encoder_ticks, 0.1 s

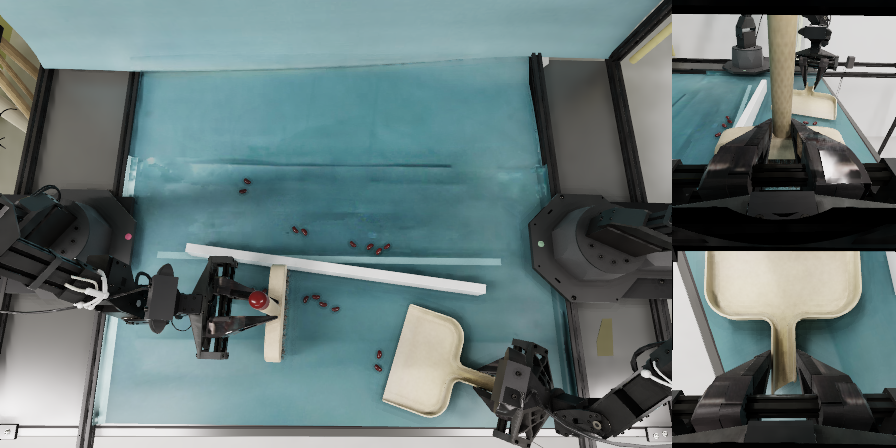R joints 67 7 43 -45 45 119, -235 -253 32, 14 49 -86, 95 -32 -3, 25. L joints -35 13 62 -35 -79 7, -124 98 132, -3 -100 2, -100 3 4, 18. Camera -162 14 795, 25 -2 -97, 1 -100 3
2809,2130,2539,1535,2557,3404,25,1645,2198,2753,1654,1144,2128,18

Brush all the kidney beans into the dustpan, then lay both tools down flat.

2816,2147,2554,1515,2550,3427,0,1641,2231,2740,1658,1132,2132,0
